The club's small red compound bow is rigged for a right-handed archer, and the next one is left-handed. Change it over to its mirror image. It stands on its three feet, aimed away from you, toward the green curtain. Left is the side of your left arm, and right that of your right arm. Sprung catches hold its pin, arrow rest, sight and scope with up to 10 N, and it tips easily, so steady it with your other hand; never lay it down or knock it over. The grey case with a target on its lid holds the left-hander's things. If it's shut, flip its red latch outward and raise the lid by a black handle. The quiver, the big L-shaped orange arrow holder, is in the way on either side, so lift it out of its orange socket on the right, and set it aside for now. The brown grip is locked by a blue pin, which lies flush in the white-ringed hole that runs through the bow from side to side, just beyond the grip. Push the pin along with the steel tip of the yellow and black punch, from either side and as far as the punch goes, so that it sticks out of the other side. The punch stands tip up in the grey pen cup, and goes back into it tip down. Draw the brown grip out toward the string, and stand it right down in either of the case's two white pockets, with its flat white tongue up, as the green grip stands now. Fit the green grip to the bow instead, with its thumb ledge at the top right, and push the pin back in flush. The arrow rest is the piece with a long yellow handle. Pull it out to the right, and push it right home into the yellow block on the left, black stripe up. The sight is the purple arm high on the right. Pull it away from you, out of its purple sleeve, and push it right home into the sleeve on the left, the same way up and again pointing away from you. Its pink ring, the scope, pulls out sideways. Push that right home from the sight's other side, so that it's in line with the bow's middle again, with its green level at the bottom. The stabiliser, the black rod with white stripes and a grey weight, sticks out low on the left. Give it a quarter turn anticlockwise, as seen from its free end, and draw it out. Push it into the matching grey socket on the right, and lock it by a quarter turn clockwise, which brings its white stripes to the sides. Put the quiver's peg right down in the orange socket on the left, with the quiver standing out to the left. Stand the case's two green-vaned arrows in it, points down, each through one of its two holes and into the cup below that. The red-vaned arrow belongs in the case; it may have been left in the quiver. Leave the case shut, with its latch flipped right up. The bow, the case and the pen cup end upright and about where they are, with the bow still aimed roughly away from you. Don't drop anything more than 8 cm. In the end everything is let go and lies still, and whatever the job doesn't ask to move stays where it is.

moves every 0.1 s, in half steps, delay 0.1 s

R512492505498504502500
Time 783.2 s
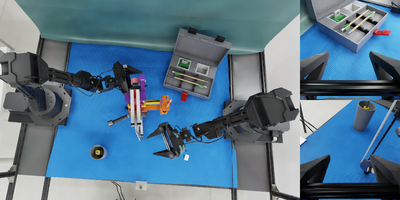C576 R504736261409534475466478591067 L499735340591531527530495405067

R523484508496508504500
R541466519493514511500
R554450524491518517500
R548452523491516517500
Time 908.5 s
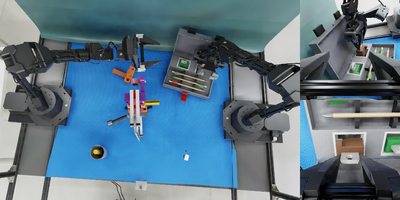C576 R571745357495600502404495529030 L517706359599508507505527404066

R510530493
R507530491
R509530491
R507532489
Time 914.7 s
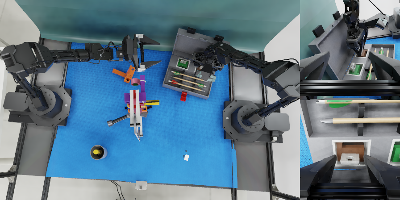C576 R571752357496600501404496529046 L517706359599508507505527404066

R498498502
hold
R498478502
R498458502
R494428494
R487408489
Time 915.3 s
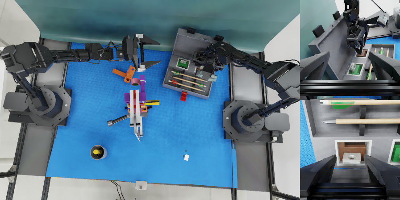C576 R571749356497600499404497528046 L517706359599508507505527404066

R458430501506502502500
R433462515504504502500
R441484518
R444500526
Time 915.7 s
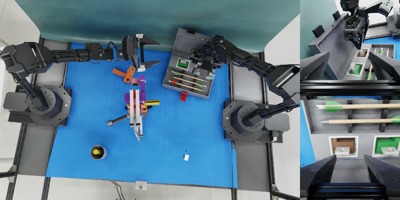C576 R565740355496600501404496529046 L517706359599508507505527404066

R444508534
R442508536500500502500
R448506532
R462502525
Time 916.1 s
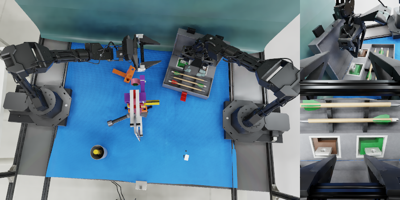C576 R556742360497600500404497528046 L517706359599508507505527404066

R468502522502500504500
R469498520
R471498520
R475496518
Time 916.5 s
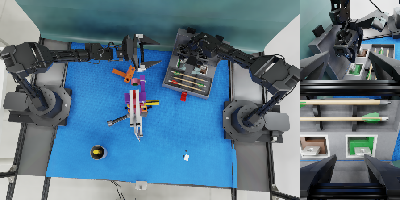C576 R552744362496600500404497527046 L517706359599508507505527404066

R477496518
R477496518504500504500
R477494518
R481494515
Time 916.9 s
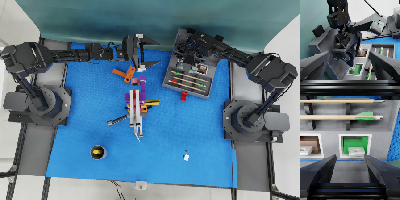C576 R549745364496600500404496527046 L517706359599508507505527404066

R487494513
R489492511
R491490511
R491490509
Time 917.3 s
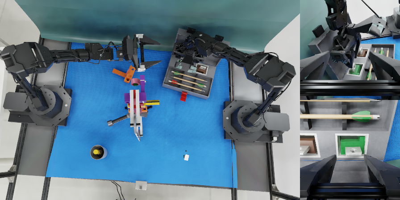C576 R548745364496600500404496526046 L517706359599508507505527404066

R493492509
R493490509
R494492506
R496494504
R498498504
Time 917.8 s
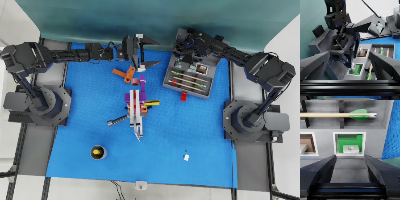C576 R547744365495600501404495527046 L517706359599508507505527404066

R500498502
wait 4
R500510500498500498500
R500518500
R500530500498500494500
R500538500497500492500
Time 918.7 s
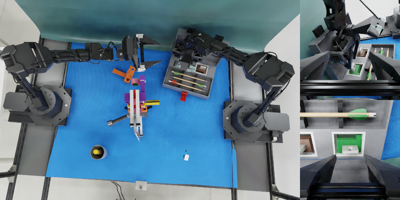C576 R547745366496600500404496527046 L517706359599508507505527404066

R498534498497498492500
R498528498498498494500
R498518498
R498508500
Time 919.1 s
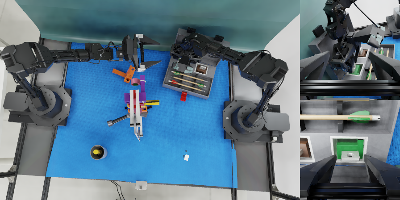C576 R547750366499600499404500527046 L517706359599508507505527404066

hold
hold
hold
hold
R500502498500500500460
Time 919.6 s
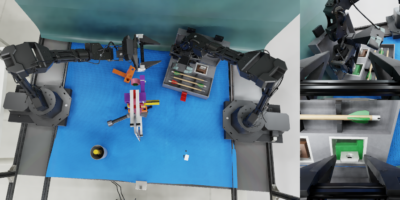C576 R547751366500600499404500527046 L517706359599508507505527404066

R500500498500500500460
R500500500500500500468
R500500500500500500471
R500500500500500500471
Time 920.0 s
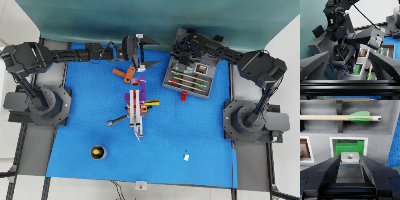C576 R547751366500600499404500527030 L517706359599508507505527404066

R500502498500500500471
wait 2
R500494500
R498488502
R496480504
R494474506
R494462506
R494450506
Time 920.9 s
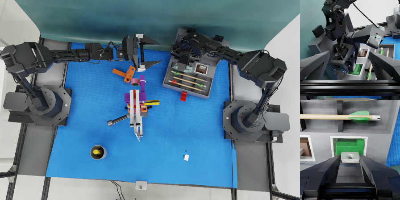C576 R547749366501600498404502527030 L517706359599508507505527404066

R494442506
R496436504
R496442504
R496448504
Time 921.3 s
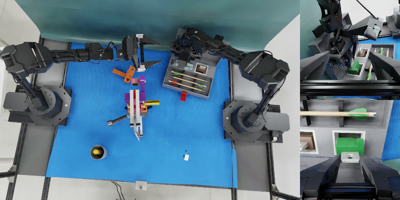C576 R546743366501600497404502527030 L517706359599508507505527404066

R498464504
R498474504
R498480504
R498482504
